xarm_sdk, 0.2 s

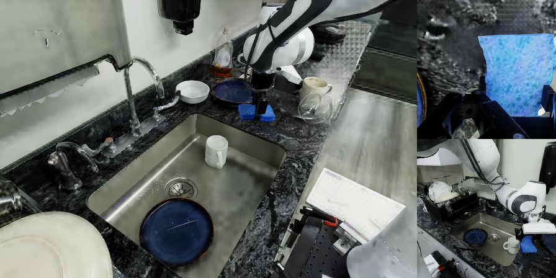R 488 -242 206, 0 0 -100, -62 78 0, 60. Camera 204 447 693, 43 -62 -65, -79 -61 5
arm.set_servo_cartesian([488.2, -242.2, 205.6, -179.9, -0.3, -141.6])
arm.set_gripper_position(581)

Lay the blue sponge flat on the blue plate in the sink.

arm.set_servo_cartesian([490.2, -243.2, 204.7, -180.0, -0.3, -141.6])
arm.set_gripper_position(192)
